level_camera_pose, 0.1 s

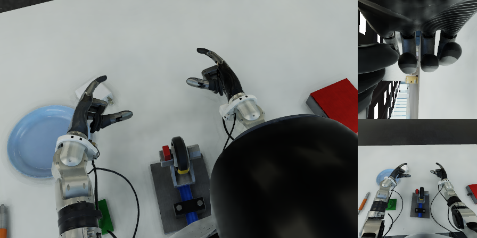R 34 631 487, -96 -17 22, -18 -19 -96, 84, tips -16 -42 138, -19 -145 130, 5 -76 88, 19 -80 85, 30 -85 75. L -123 614 400, 85 20 49, -50 1 87, 85, tips -13 48 137, -14 151 127, 7 79 84, 22 81 85, 36 82 77. Camera 714, 0 86 50, 100 0 0
R508658372404483522482481404084t500500500i500500500m500500500r500500500l500500500 L469654350585520549450501587085t500500500i500500500m500500500r500500500l500500500

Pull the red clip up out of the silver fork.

L471653347586520547452501588073t501503500i502496502
